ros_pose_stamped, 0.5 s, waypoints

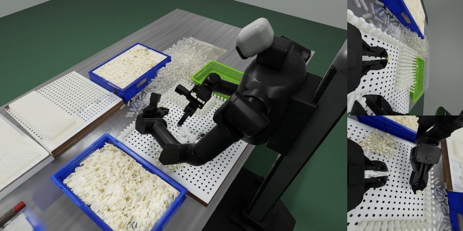R 381 46 59, 33 31 -89, 22 -94 -24, 13. L 511 -1 67, 14 -85 -50, -99 -16 0, 3. Camera -124 772 1075, 41 -55 -73, -80 -60 0
right_pose: {position: {x: 0.3813, y: 0.0456, z: 0.0594}, orientation: {x: -0.969, y: -0.088, z: -0.181, w: 0.141}}
right_gripper: {position: 0.0134}
left_pose: {position: {x: 0.5106, y: -0.0009, z: 0.0666}, orientation: {x: 0.661, y: -0.560, z: 0.380, w: 0.324}}
left_gripper: {position: 0.0034}

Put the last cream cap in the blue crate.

right_pose: {position: {x: 0.3470, y: 0.0646, z: 0.0498}, orientation: {x: -0.974, y: -0.093, z: -0.132, w: 0.158}}
right_gripper: {position: 0.0000}
left_pose: {position: {x: 0.5106, y: -0.0009, z: 0.0666}, orientation: {x: 0.661, y: -0.560, z: 0.381, w: 0.323}}
left_gripper: {position: 0.0000}
